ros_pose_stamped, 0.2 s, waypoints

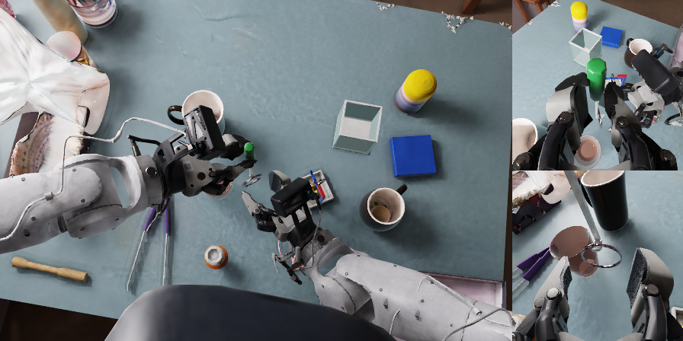R 381 23 106, 62 75 -20, 71 -66 -26, 61. L 393 47 261, 47 -81 -36, -86 -52 3, 14. Camera 189 -6 1039, 23 4 -97, 17 -99 0
right_pose: {position: {x: 0.3810, y: 0.0232, z: 0.1063}, orientation: {x: -0.739, y: -0.233, z: -0.531, w: 0.343}}
right_gripper: {position: 0.0608}
left_pose: {position: {x: 0.3930, y: 0.0465, z: 0.2609}, orientation: {x: 0.722, y: -0.398, z: 0.486, w: 0.290}}
left_gripper: {position: 0.0144}

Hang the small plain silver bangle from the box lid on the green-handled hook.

right_pose: {position: {x: 0.3653, y: -0.0003, z: 0.1170}, orientation: {x: -0.742, y: -0.243, z: -0.526, w: 0.337}}
right_gripper: {position: 0.0620}
left_pose: {position: {x: 0.3947, y: 0.0482, z: 0.2632}, orientation: {x: 0.722, y: -0.397, z: 0.486, w: 0.290}}
left_gripper: {position: 0.0000}
